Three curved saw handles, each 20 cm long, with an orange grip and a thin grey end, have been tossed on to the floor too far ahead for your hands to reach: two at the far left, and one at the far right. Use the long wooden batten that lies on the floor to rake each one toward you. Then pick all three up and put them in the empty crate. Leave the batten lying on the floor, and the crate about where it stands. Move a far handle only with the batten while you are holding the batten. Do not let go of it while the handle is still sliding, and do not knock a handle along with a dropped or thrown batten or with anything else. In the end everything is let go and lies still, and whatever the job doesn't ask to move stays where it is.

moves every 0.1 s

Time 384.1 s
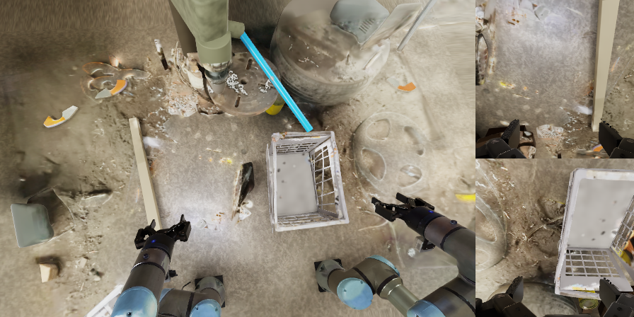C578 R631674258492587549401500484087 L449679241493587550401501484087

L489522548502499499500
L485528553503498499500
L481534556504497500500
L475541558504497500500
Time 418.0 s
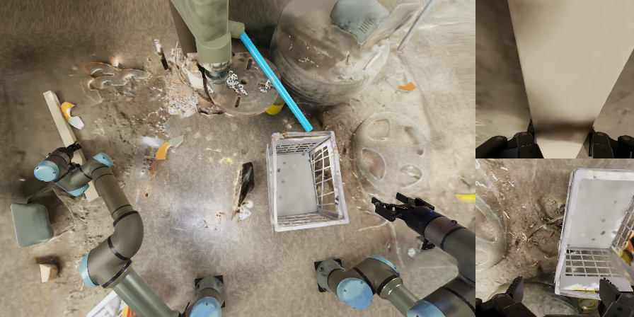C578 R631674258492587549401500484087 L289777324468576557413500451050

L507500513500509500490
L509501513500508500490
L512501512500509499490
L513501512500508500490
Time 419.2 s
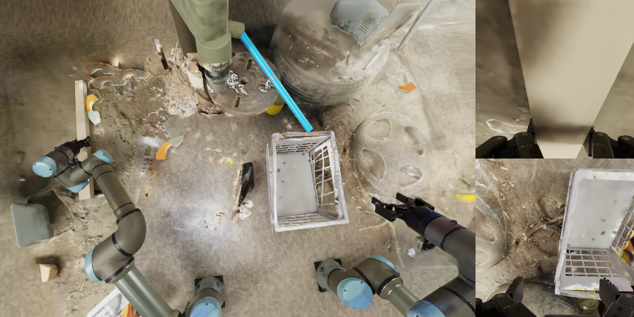C578 R631674258492587549401500484087 L302778333488576563402500481050

L515497500500509500490
L515497500500509500490
L515497499500509500490
L516497498500509500490
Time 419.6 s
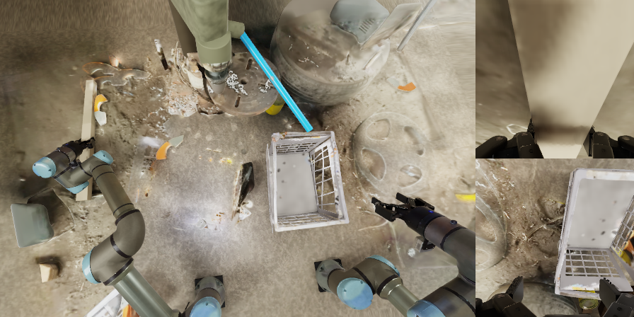C578 R631674258492587549401500484087 L308778333495576564400500492050

L516496497500509500490
L516497496500509500490
L515498496501508500490
L515497495501507500490
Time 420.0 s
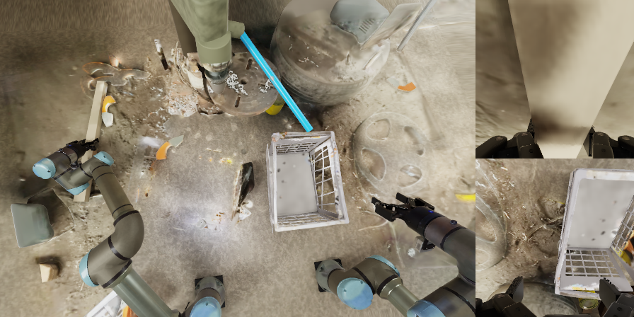C578 R631674258492587549401500484087 L314778332502576565400500503050

L515496494501507500490
L515497493500507500490
L515497494500507500490
L514497493500506500490
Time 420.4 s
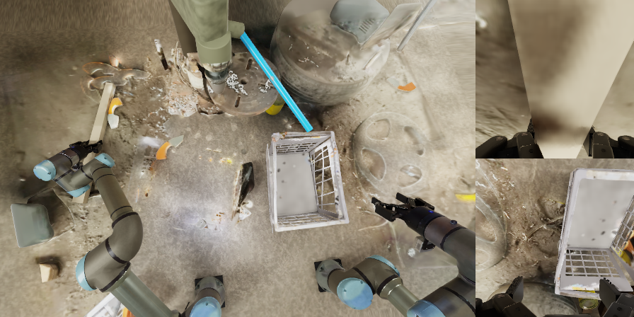C578 R631674258492587549401500484087 L319777330507576564401500511050

L515497493500506500490
L515497492500506500490
L514497492500506500490
L514497492501506500490
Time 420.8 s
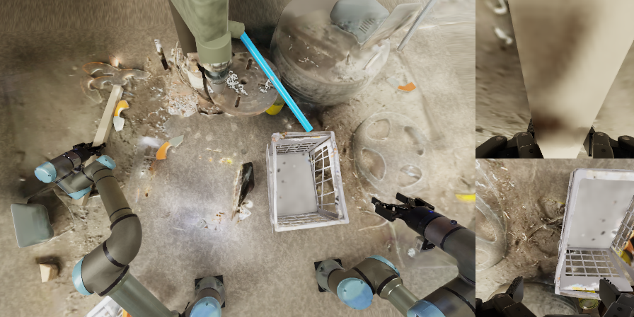C578 R631674258492587549401500484087 L324777327512577563402500519050

L514497492501505500490
L514498491500505500490
L513497490500505500490
L513497491500505500490
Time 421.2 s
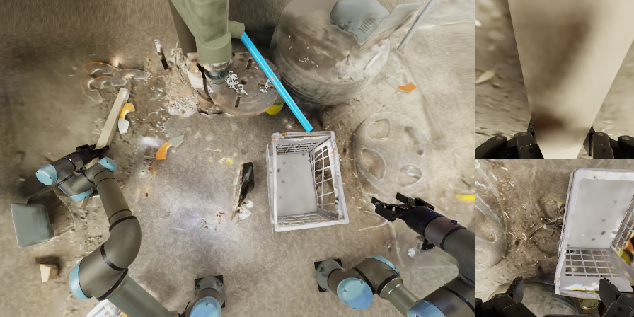C578 R631674258492587549401500484087 L329777324516577562403500525050

L514497490501505500490
L513497490500504500490
L513498489500504500490
L512497490500504500490
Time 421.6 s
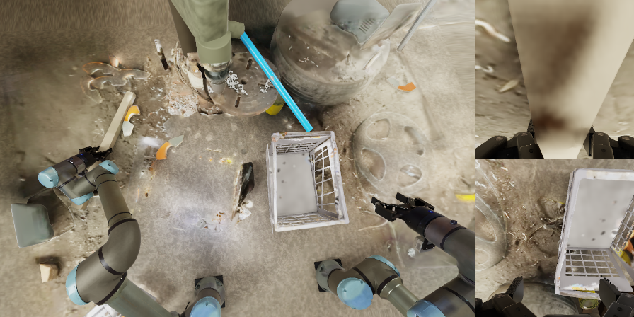C578 R631674258492587549401500484087 L333777321519577561404500529050

L513498489501505500490
L512497489501504500490
L511498489500504500490
L511497489500504500490
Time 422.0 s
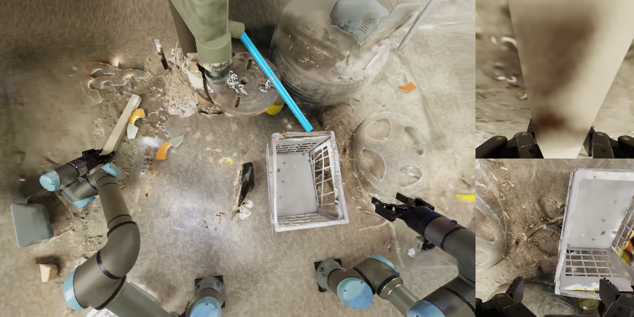C578 R631674258492587549401500484087 L338777317522576561406500534050

L512498488500504500490
L512498487500504500490
L511498488500504500490
L511497488500504500490
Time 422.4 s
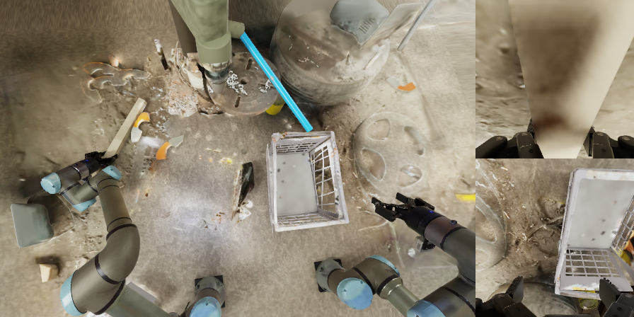C578 R631674258492587549401500484087 L342777312525577559408500539050

L511498488500503499490
L511498488501503499490
L511498488501504500490
L511498487501504500490
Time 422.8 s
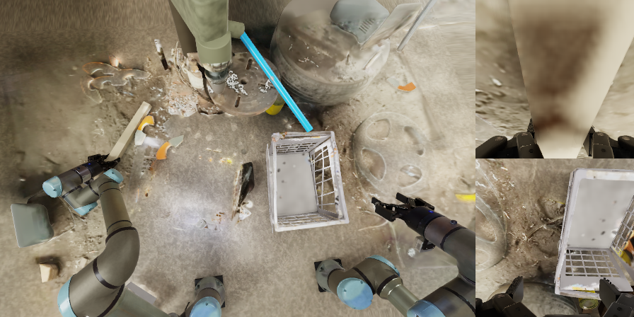C578 R631674258492587549401500484087 L346777308528576558410500543050

L511497488500504500490
L511498488500503500490
L508498492
L507498493500502500490
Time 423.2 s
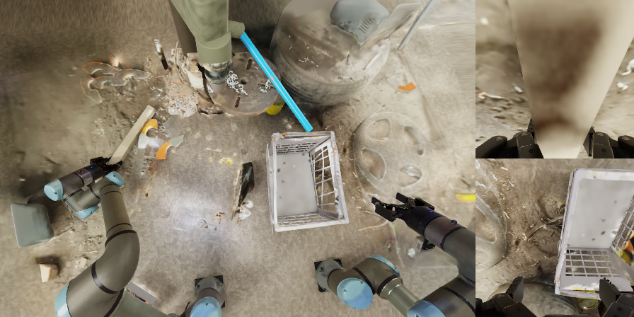C578 R631674258492587549401500484087 L350777305530577557411500546050

L507498493500503500490
L507498494
L502498497500500500490
L498496501500497500490
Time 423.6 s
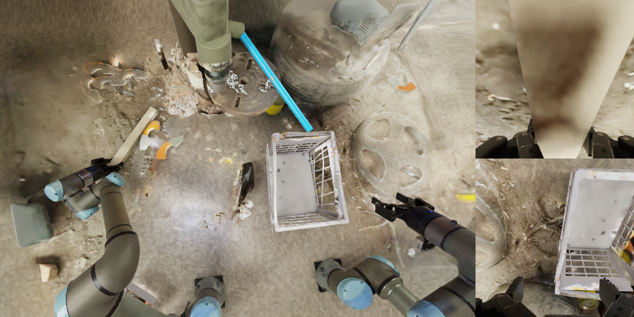C578 R631674258492587549401500484087 L351777303531577556412500548050

L497490501
L498485501
L499482501
L498481502501499499490
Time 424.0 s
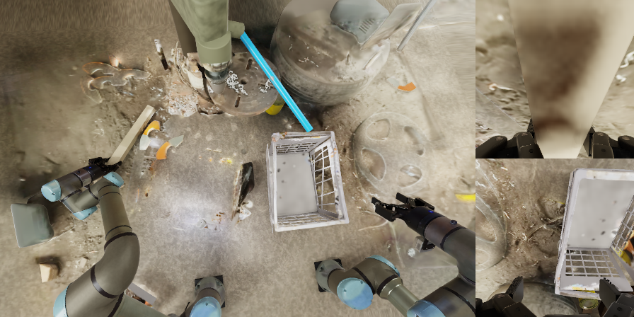C578 R631674258492587549401500484087 L350773304530577557411500546050

L498481502
L498480501
L498486500
L499492500
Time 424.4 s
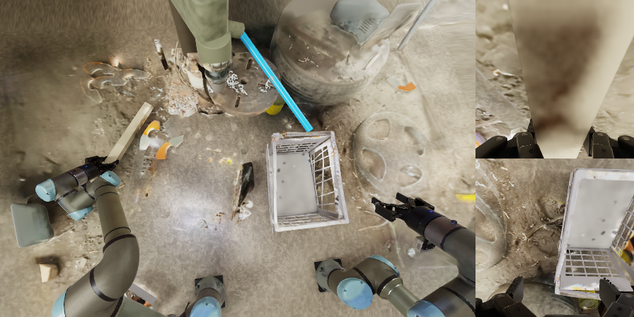C578 R631674258492587549401500484087 L350768304530577557411501545050

L499497500
L500497500
L500497500
hold
hold
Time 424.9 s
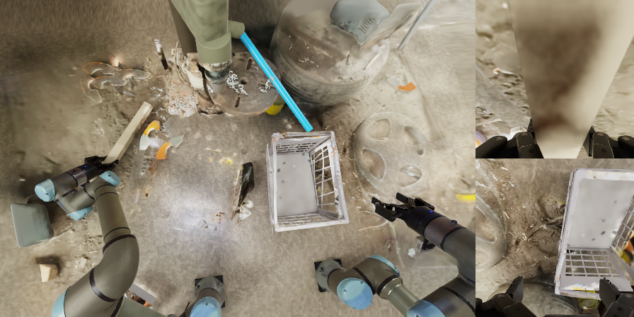C578 R631674258492587549401500484087 L350767304530576557411501545050

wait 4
L503499500
L513494502498497501490
L528486503497494503490
L544478504495491504490
L555472501496489505490
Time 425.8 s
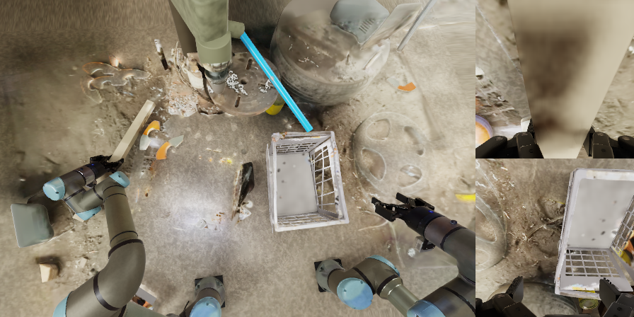C578 R631674258492587549401500484087 L360762305522580556408499538050

L563467496496486505490
L568464489498483506490
L568463481500481505490
L566464474503480504490
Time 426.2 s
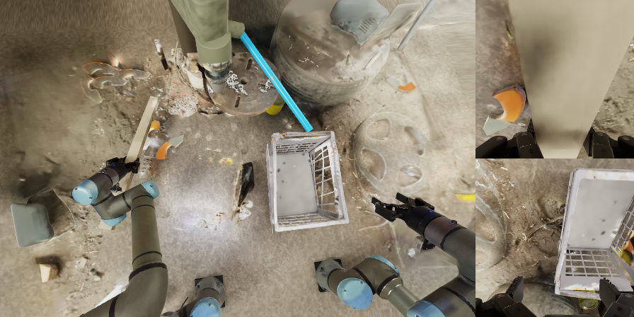C578 R631674258492587549401500484087 L385749300505582557402494518050

L561465468506481503490
L555468465507481502490
L546473463508483501490
L536479466508485500490
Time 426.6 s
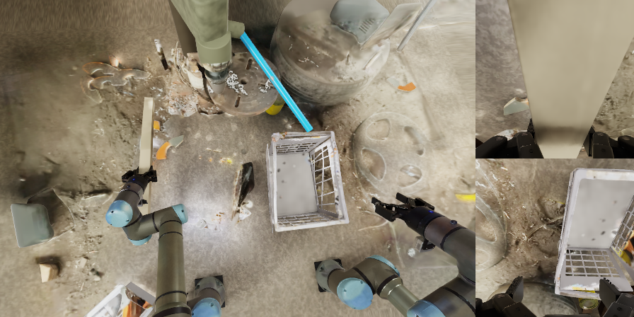C578 R631674258492587549401500484087 L404737288489576564401491494050

L525484472507489500490
L515491483504493500490
L506496492502497500490
L502500499
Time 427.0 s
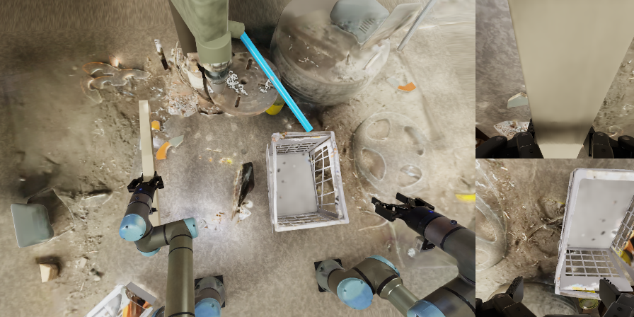C578 R631674258492587549401500484087 L410734282484573566401492485050

hold
hold
hold
L507507502
L528525506499500498490
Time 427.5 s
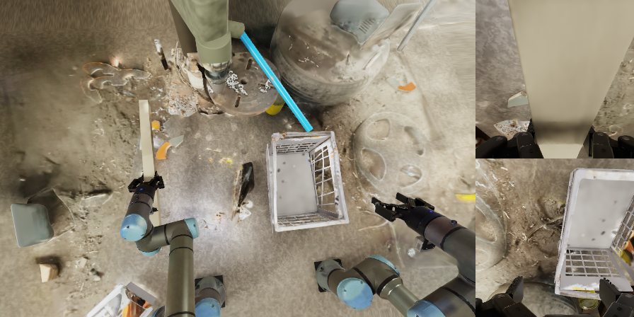C578 R631674258492587549401500484087 L411735282484573567401492485050

L557549508498501497490
L582568504497501495490
L595575494497501496490
L597572482497501496490
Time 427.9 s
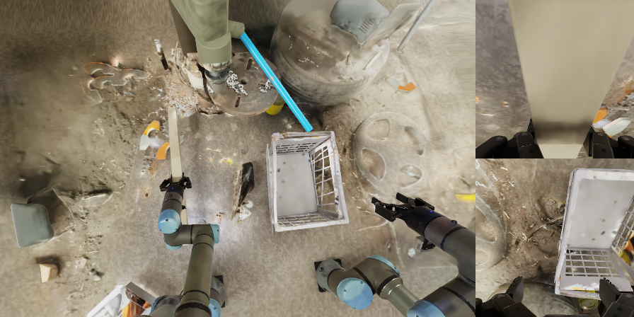C578 R631674258492587549401500484087 L440758282489575565401497487050

L590563472498501497490
L575550468499501497490
L556535470
L533520479
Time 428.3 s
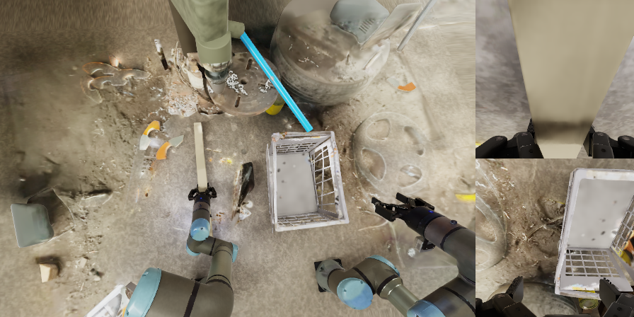C578 R631674258492587549401500484087 L466775272492577564401500488050

L514509490
L502503497
hold
hold
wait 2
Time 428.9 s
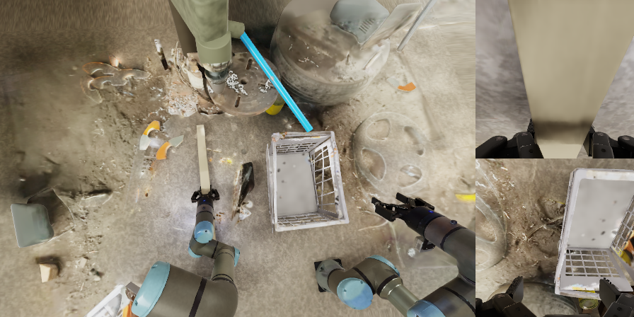C578 R631674258492587549401500484087 L468777271492576564401500488050

L500501500500500499539
L500502500500500499539
L500503500500500500539
L500503500500500500532
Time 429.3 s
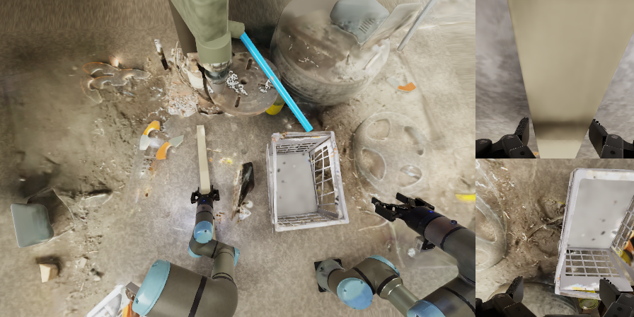C578 R631674258492587549401500484087 L468777271492576564401500488076

L500496500500500500519
L500489500500500500506
L500484500
L500484500
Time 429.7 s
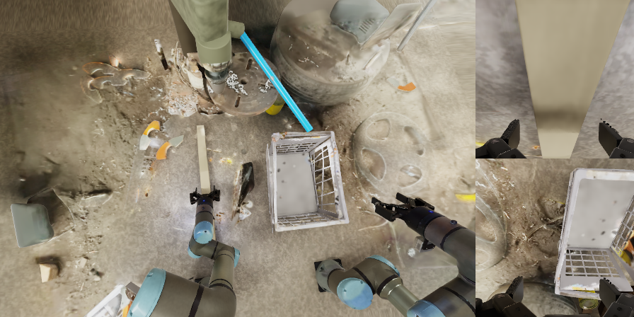C578 R631674258492587549401500484087 L468774271492576564401500488087

L500484500
L500483500
L501483500
L501483500
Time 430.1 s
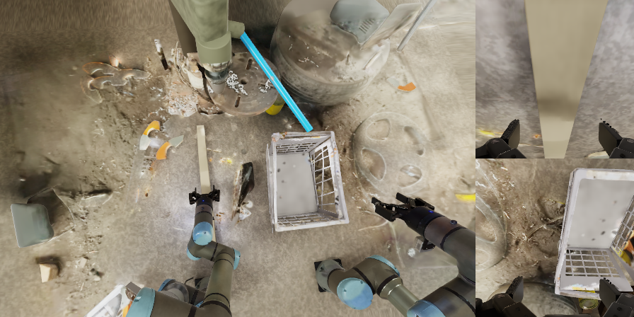C578 R631674258492587549401500484087 L468768271492576564401500488087

L501490500
L500495501
hold
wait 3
L500501504499501500500
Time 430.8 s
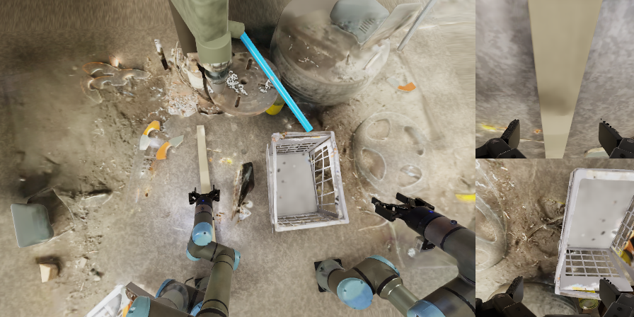C578 R631674258492587549401500484087 L468765271492576564401500488087

L499503514497503503500
L498505529495505506500
L495506543492507508500
L490506552490509509500
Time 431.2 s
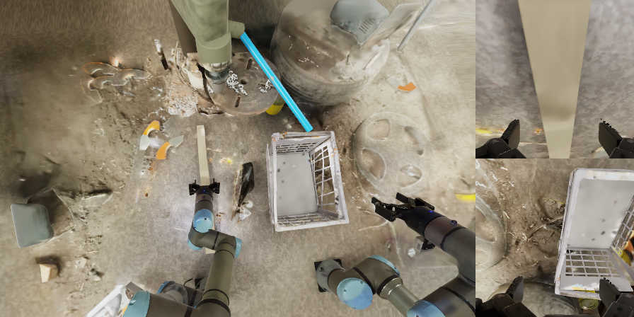C578 R631674258492587549401500484087 L468767280490579560400493493087

L485504557489511510500
L480502558488512510500
L477499556488512509500
L474497550489511507500
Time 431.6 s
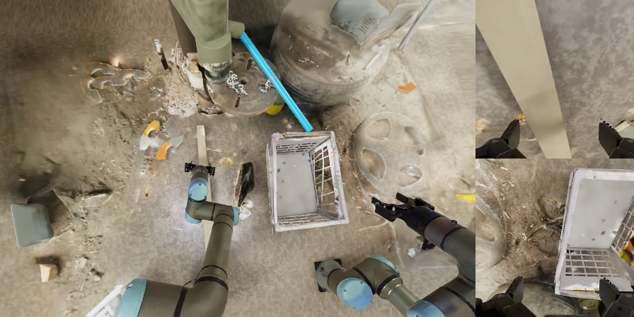C578 R631674258492587549401500484087 L459767303488587548403481512087

L476496541490510506500
L479496530492508504500
L486497518495505502500
L493499507
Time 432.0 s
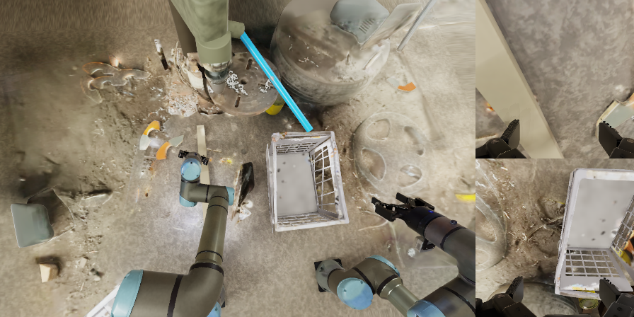C578 R631674258492587549401500484087 L453766313488590541405478522087

L499500502
hold
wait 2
L498501502499501501500
L491503508496503502500
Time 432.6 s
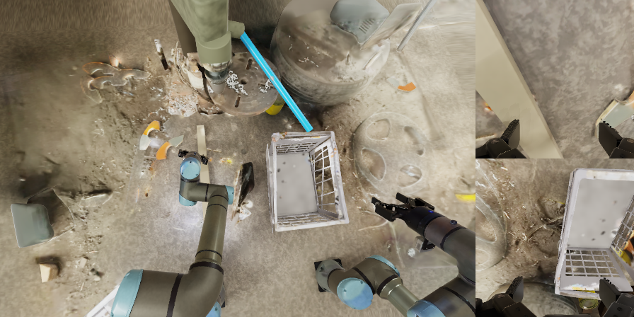C578 R631674258492587549401500484087 L452766313488591541405478522087

L481504516492506503500
L471505523489509503500
L462505525486512502500
L455505524485514501500
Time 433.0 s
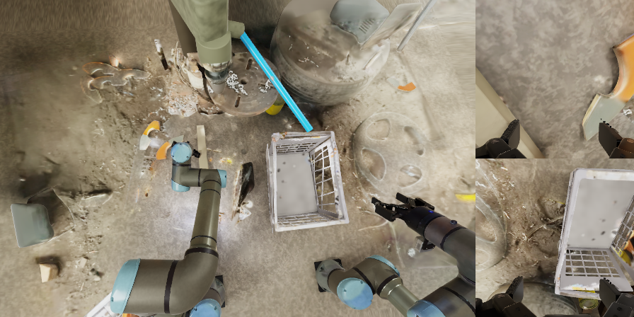C578 R631674258492587549401500484087 L441768321489595528410479538087

L449504521484515500500
L448502517484515499500
L447500511485515497500
L451499505486513496500
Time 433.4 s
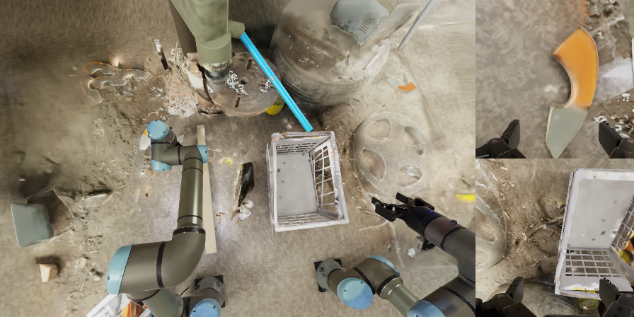C578 R631674258492587549401500484087 L422768327495599510419490557087

L457498501489511496500
L467498499492509496500
L479499498495506497500
L491500498498503498500
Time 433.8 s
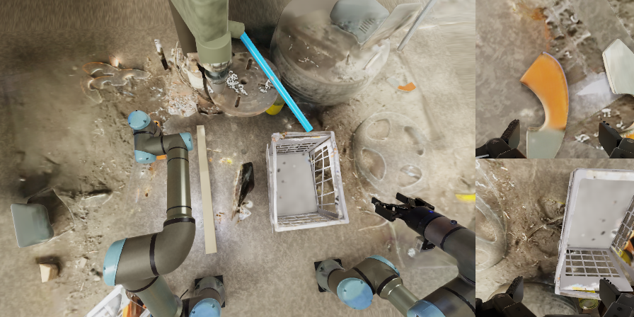C578 R631674258492587549401500484087 L411767326500600501425500566087

L498500499
hold
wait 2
R493503504499499500500
R475510513497498498500
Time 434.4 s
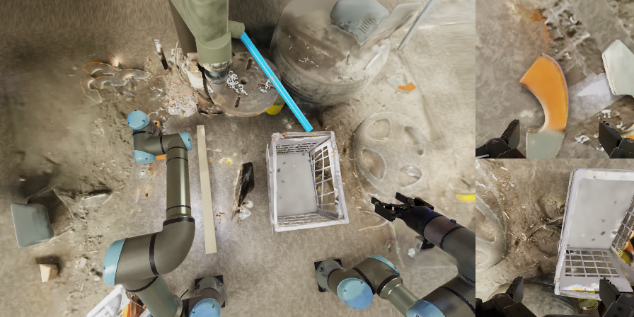C578 R629674258492587548401500484087 L411768326501600500425500566087

R448520523494495496500
R421529529493493493500
R401538526492491492500
R388543517493491490500
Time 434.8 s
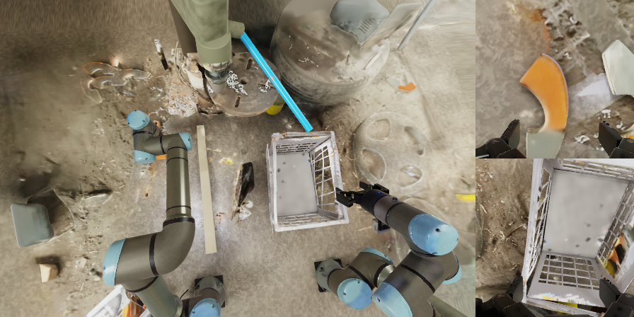C578 R600686267496592540404507475087 L411767326501600501425500566087

R386544506495490489500
R394541495497491489500
R414535489499492491500
R445523489500495495500
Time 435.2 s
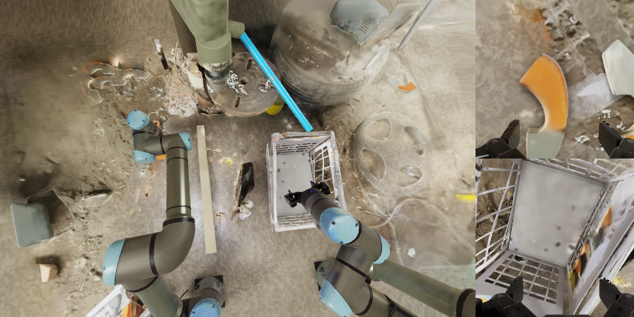C578 R565700265503593536408518464087 L411767326501600501425500566087

R476510494500498498500
R494502499
hold
hold
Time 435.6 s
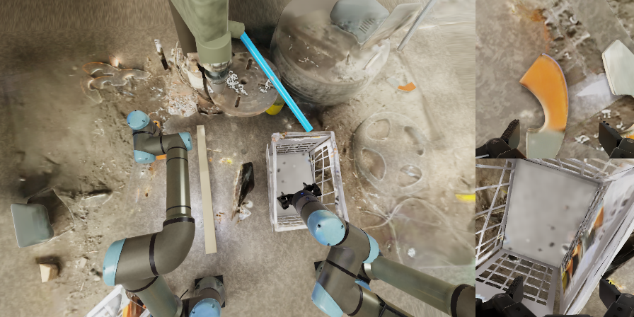C578 R561701265504593536409519463087 L411767326501600501425500566087

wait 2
R494501503501500500500
R479506509503501501500
R457515518505502501500
R434525524508504503500
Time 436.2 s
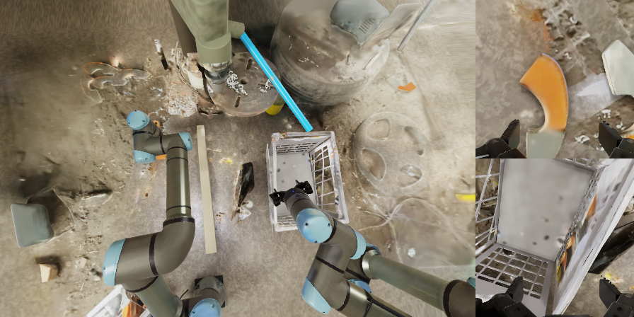C578 R554704267504592539408519465087 L411767326501600501425500566087

R415535527510505504500
R402545525511506505500
R395556521512506506500
R393566514512506508500
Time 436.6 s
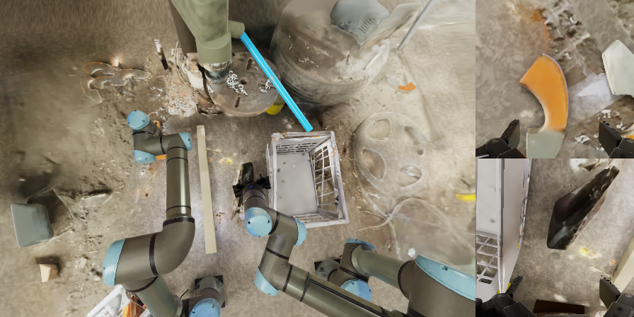C578 R515722277501585553405516475087 L411767326501600501425500566087

R396573506513506509500
R403577498512505510500
R415577491511505510500
R430573487510504509500
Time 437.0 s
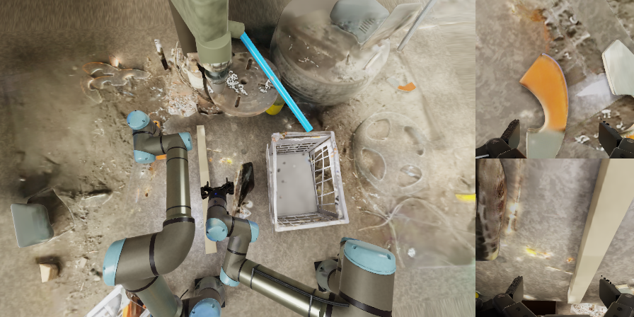C578 R481750276494576565402507483087 L411767326501600501425500566087

R445564485508504508500
R461551486506503506500
R476532490503502505500
R490514495
